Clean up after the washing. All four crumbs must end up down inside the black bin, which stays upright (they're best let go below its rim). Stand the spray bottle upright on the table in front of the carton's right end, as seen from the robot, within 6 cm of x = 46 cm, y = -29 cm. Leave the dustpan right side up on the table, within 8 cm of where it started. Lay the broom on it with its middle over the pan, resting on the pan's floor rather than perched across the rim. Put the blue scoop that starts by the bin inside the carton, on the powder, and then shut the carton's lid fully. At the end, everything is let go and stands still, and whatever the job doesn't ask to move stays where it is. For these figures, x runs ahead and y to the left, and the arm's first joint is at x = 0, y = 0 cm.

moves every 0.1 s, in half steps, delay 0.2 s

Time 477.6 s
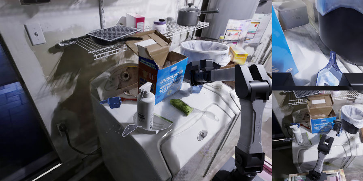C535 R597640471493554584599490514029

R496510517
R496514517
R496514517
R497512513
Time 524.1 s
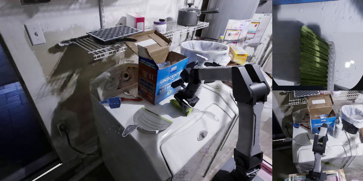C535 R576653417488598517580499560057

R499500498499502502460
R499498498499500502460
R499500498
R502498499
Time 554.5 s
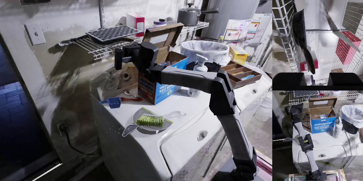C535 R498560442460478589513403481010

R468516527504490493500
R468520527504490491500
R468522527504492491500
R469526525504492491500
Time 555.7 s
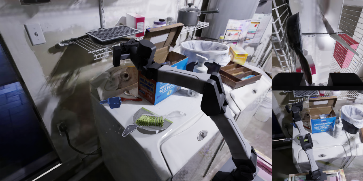C535 R494559447456474586514403478010

R495506503
R501494498
R505486497
R505486497
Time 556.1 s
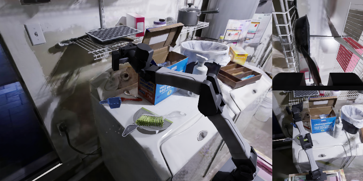C535 R491564449454477586510403479010

R505486497
R505486497
R505488497
R505492497
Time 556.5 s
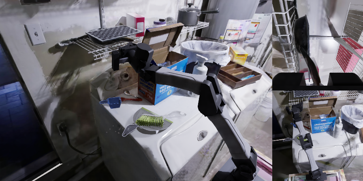C535 R491563449454476586510403479010

R505492497
R506492498
R509492496496490499510
R513492495491480496510
R519492495488470493520
R526486497486466493512
R520484505489474497508
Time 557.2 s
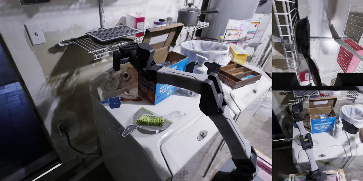C535 R493564449449480584508402482026

R509492512492480500500
R494508508491486498500
R479516507491488498500
R475510508492492500500
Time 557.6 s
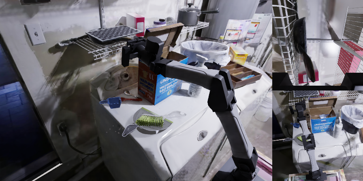C535 R497560452442482579509402484033

R474512513494494500500
R475532517491496498500
R471558522488496493500
R468568527485496491500
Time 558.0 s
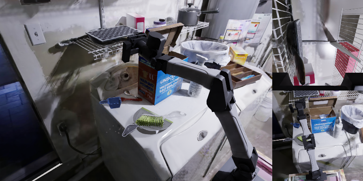C535 R497552451442477578513403481033

R466566529485496491500
R470556526488496493500
R477554523488496493500
R480556520488498493500
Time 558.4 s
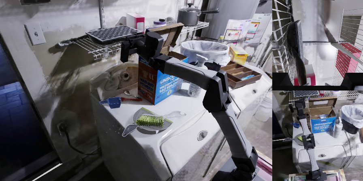C535 R495554453441478578512402482033

R482554517488498493500
R481554515488498495500
R481554515488498495500
R481554515488498495500
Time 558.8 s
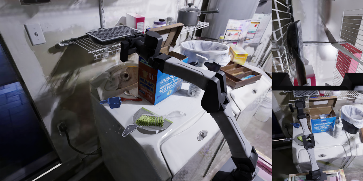C535 R495554454441479578512402483033

R483554515488498495500
R483552515490498492500
R485550512490498492500
R486546510492498492500
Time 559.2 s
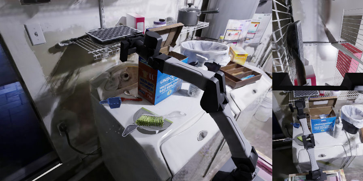C535 R494555454441479578513402483033

R492534508494498493500
R495522503495500495500
R498512501
R500508500
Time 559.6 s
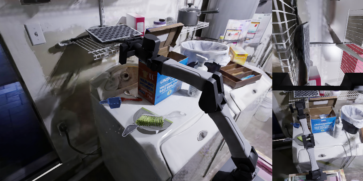C535 R492560455440483578511402487033

R500506500
R500506500
R500504500
hold
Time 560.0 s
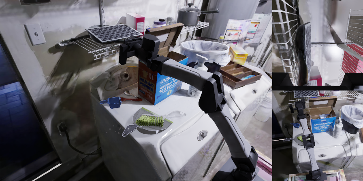C535 R492560456440483578511401487033

hold
hold
R501496498
R501494498
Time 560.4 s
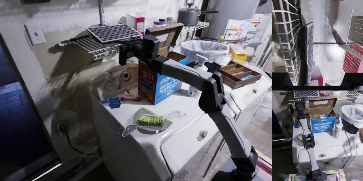C535 R492562456439485578510401488033

R501492498
R503488497
R503486497
R503486497
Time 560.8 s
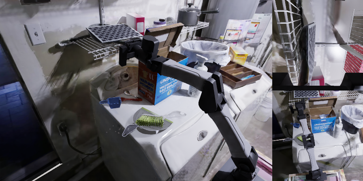C535 R492563456439486578509401489033

R503482497505498503494
R505478497505496505494
R505474497507496504490
R505470495508494506500
R505466495510492508490
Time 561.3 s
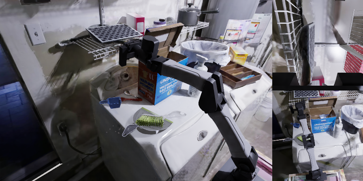C535 R492563456439486578509401489021

R506460492511492510500
R508458492511492510491
R510452489511492510500
R510448489511490510494
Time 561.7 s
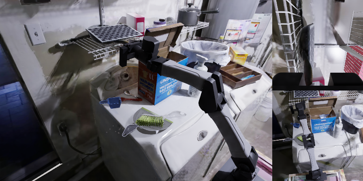C535 R492563456438485577510401488012

R512442489513490511500
R512444489511492512500
R513446488511496512506
R513448486511496510506
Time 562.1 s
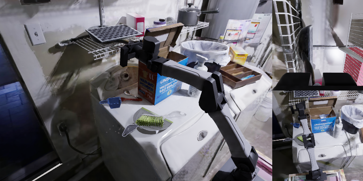C535 R491563456435483574511401487000

R513448486509498510505
R513450488509498510505
R513450488509498510505
R513452488509498510505
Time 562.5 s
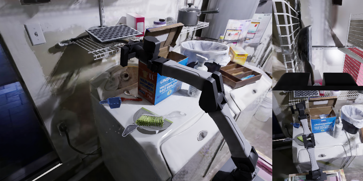C535 R491562456435483574511401487001

R513454488508498508505
R513460488506498507505
R512464491505500505505
R512470491505500503505
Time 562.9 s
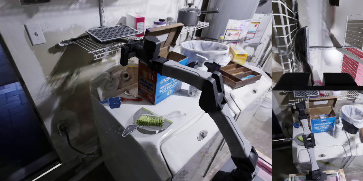C535 R491560456435480573514402485001

R509480494503502503505
R504492499502502501505
R502496499500500500505
R502498499500500500505
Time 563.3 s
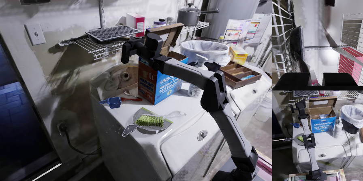C535 R492557455435478573515402484001

R500498500500500500505
R492498492500498500505
R483498482500496500505
R473498474500494500500
R467498469500492500500
R470498473500492500500
R469504475500492500513
R470508481500494500512
R474510486500494500506
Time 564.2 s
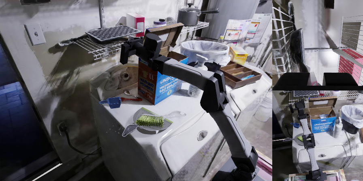C535 R490557453433478571515402484008

R475514492500496500512
R474520494500496500514
R474522496500496500506
R471528499500496500510
